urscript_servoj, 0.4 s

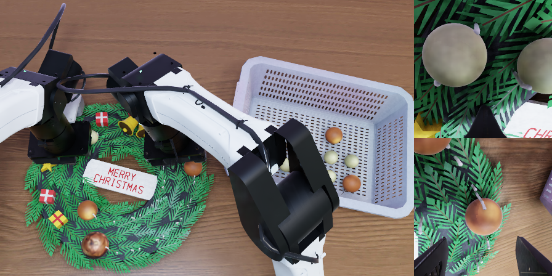R joints 38 121 93 -75 13 41, 296 -62 81, -2 -31 -95, -1 -95 31, 50. L joints -16 111 67 -47 6 -16, 311 150 29, -4 -11 -99, 3 -99 11, 0. Camera 4 -7 833, 40 -11 -91, -3 -99 11
servoj([0.6618, 2.1100, 1.6272, -1.3113, 0.2343, 0.7110]) # right
rq_move(123) # right
servoj([-0.2714, 1.9309, 1.1619, -0.8275, 0.1083, -0.2795]) # left
rq_move(255) # left

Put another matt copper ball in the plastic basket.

servoj([0.6417, 2.1174, 1.5154, -1.1832, 0.2359, 0.6912]) # right
rq_move(121) # right
servoj([-0.2689, 1.9514, 1.1320, -0.7823, 0.0980, -0.2756]) # left
